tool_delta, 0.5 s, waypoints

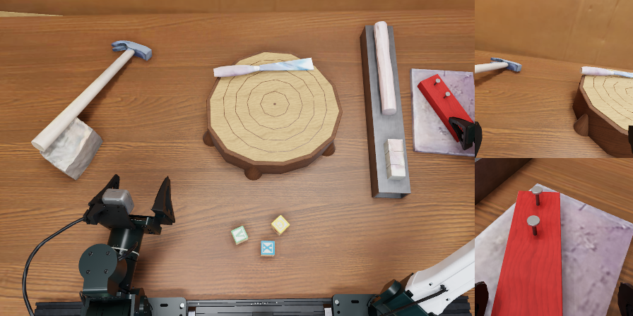R 536 842 404, -31 55 78, 90 -8 42, 87. L -187 721 204, 13 11 99, 98 -19 -11, 98. Camera 900, -1 94 33, 100 1 0

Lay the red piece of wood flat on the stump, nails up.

R474482517505496507495 L500500500500500500500
